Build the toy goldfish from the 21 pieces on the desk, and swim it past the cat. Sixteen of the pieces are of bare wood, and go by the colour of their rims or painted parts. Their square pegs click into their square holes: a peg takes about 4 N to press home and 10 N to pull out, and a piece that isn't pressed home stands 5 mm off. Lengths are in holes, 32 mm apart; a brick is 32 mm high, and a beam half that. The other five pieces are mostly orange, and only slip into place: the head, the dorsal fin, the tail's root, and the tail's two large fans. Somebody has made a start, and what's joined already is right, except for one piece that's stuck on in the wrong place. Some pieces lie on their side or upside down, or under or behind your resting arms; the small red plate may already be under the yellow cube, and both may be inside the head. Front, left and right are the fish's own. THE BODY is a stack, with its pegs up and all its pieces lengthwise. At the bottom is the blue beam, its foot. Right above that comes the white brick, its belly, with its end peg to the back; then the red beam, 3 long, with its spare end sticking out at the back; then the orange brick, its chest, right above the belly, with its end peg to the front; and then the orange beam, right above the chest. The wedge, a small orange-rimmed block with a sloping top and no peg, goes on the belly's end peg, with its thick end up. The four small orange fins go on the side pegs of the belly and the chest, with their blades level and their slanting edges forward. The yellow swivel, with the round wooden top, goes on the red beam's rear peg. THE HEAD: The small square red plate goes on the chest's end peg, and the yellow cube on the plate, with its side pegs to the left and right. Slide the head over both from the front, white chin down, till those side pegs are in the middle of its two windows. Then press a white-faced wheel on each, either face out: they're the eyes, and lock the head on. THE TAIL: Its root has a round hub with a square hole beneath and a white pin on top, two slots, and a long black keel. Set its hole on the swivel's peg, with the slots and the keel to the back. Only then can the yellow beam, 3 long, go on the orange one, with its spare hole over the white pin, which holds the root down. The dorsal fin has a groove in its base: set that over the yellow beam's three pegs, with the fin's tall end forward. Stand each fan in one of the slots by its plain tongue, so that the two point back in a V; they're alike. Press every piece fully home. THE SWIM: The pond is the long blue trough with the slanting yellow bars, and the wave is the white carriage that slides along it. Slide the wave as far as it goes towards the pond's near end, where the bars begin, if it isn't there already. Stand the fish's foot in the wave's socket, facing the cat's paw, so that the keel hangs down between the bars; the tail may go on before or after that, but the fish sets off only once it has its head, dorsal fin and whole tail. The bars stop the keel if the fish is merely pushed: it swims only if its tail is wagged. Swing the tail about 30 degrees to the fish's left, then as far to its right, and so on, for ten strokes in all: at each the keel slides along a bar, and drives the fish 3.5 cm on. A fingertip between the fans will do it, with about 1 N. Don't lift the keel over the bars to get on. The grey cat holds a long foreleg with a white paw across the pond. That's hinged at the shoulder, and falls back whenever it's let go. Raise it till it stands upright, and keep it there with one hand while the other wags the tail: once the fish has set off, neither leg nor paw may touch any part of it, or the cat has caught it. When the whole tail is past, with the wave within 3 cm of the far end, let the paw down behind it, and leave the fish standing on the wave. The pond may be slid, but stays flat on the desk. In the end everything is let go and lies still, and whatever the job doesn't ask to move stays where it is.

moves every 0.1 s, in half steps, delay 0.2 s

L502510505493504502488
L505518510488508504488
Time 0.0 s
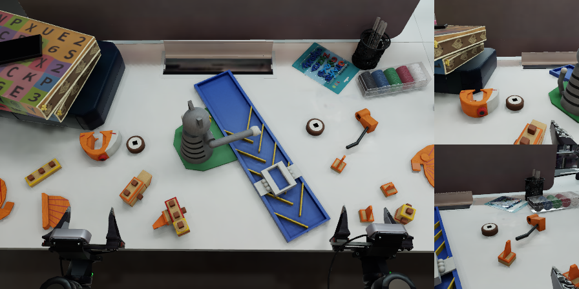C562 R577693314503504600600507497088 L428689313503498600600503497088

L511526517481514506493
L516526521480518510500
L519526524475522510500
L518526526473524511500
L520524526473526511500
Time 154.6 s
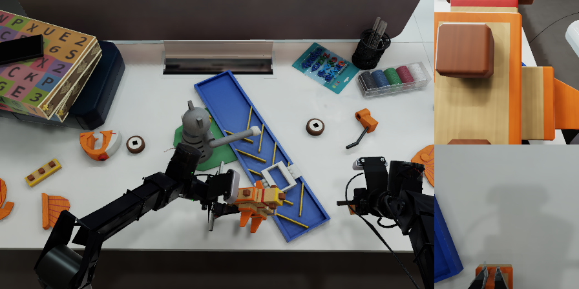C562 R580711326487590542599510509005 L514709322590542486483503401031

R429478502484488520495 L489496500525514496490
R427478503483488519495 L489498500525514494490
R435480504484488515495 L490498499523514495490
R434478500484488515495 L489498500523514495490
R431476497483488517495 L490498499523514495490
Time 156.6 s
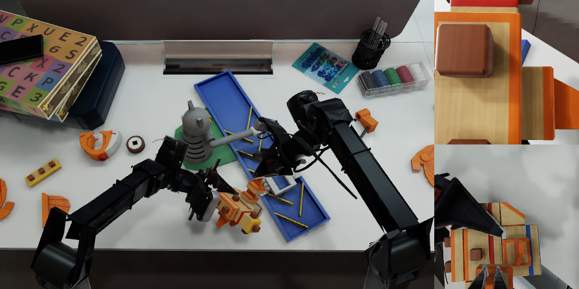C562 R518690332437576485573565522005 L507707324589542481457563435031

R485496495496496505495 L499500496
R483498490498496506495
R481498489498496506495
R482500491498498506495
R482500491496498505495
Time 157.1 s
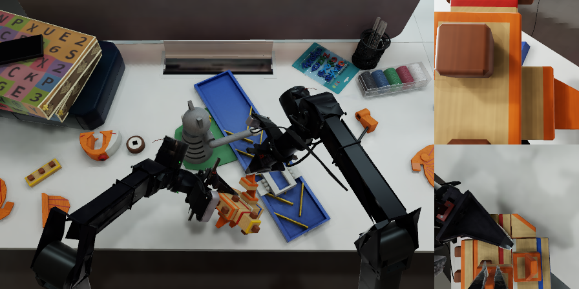C562 R513689334435573481570568522005 L507707324589541481457562435031

R482500491
R484500492
R491498495
R495498496
R497496497
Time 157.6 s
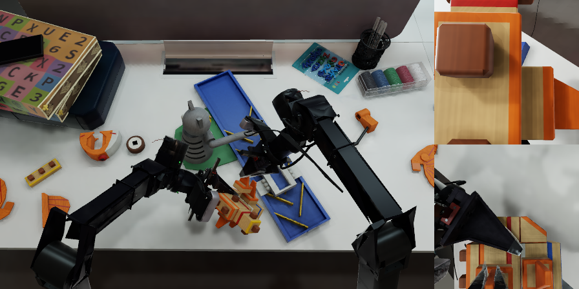C562 R510690333434572479569569522005 L507707324589541480457562435031

R497494497
R497494497
R497494497
R499496497
R499496497
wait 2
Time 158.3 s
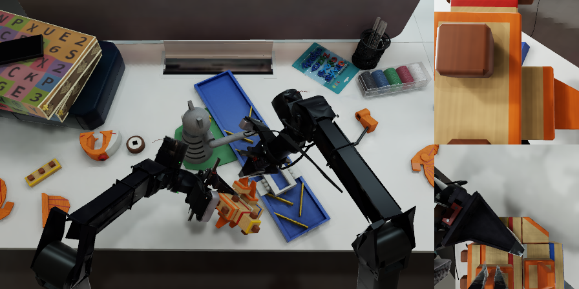C562 R510690332433572479568570521005 L507707323589541480457562434031

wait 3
R498504495
R494508492499500502495
R493506495
R492504497
R493506495503502503495
R494504498
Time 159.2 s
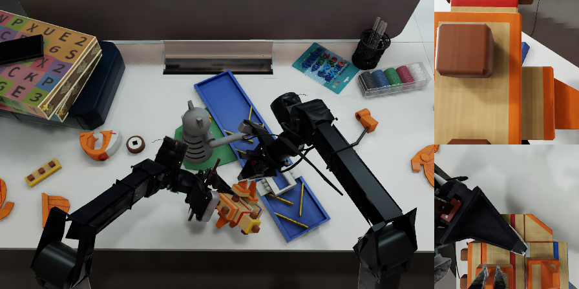C562 R509691331433571478568571521005 L507707323589541480457562434031

R497502503
R497500503
hold
hold
hold
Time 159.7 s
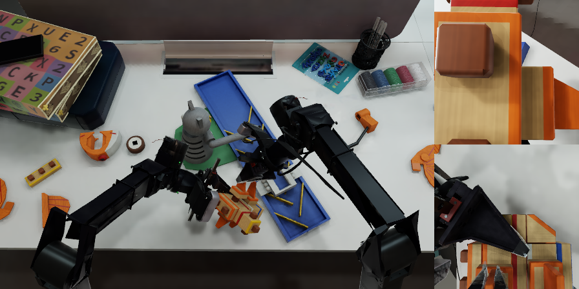C562 R509691330432570479567571521005 L507707323589541480457562434031

hold
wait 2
R501502498
R499504497502502501495
R497504497
R496502499
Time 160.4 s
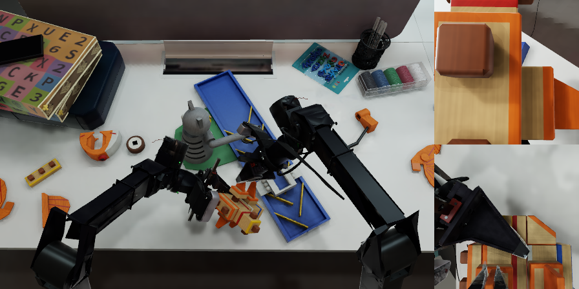C562 R508692330432570480567571521005 L507707323589541480457562434031

R499502497
R504502495
R503504499
R503506503
R499504504
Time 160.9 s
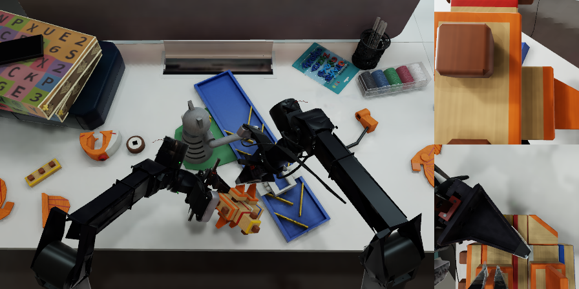C562 R508692329431570481567571522005 L507707323589541480457562434031

R496504505
R495502502
R496500499
R501502498
R503506499
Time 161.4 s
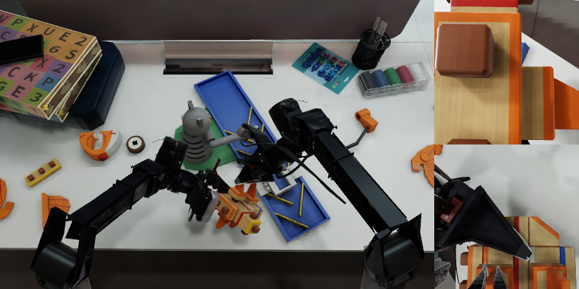C562 R508692329431570481567571522005 L507707323589541480457562434031

R501506498
R499506496
R499506496
R499506496
R499504496
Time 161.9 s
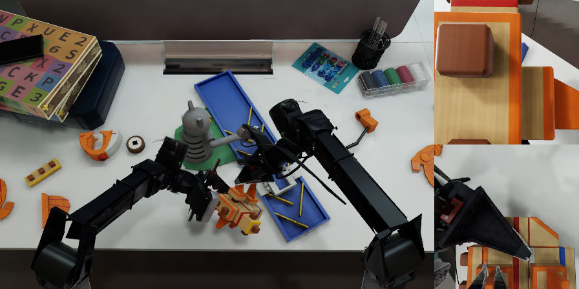C562 R508692329431570482566571522005 L507708323589541480457561434031

R499504496
R499504496
R499504496
R499504496
R499504496
R499504497
R499504497
R499502497
R499502497
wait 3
R500500500
R502500501499502504495
R504500501
